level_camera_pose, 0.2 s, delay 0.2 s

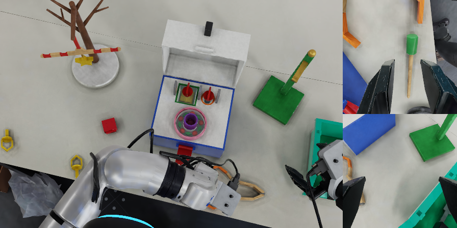R 276 806 167, -43 63 65, 84 2 54, 81. L 53 901 116, -2 100 3, -50 2 -87, 29. Camera 946, 0 95 31, 100 0 0
R569702292457563565584502554081 L513725279498600503450502413029

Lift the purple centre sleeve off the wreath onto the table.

R569702292456562565584502554082 L514708280517598492455501411030
